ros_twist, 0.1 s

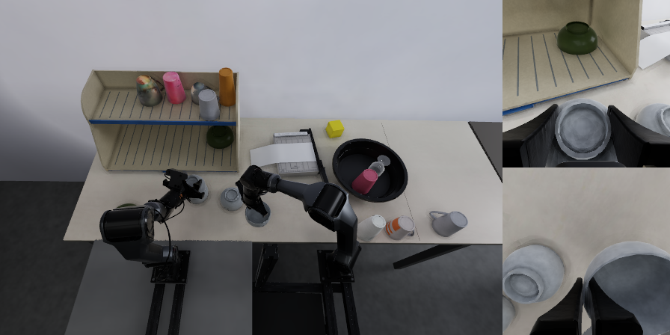R 209 14 90, 4 4 -100, -78 -63 -5, 6. L 304 244 115, 79 -30 -53, -35 -93 -1, 55. Camera -181 33 1017, 52 -2 -86, -1 -100 2

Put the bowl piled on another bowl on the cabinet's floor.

right_twist: {linear: {x: 0.000, y: 0.000, z: 0.000}, angular: {x: 0.00, y: 0.00, z: 0.00}}
right_gripper: {position: 0.000}
left_twist: {linear: {x: 0.002, y: 0.003, z: -0.008}, angular: {x: 0.00, y: 0.00, z: 0.00}}
left_gripper: {position: 0.013}
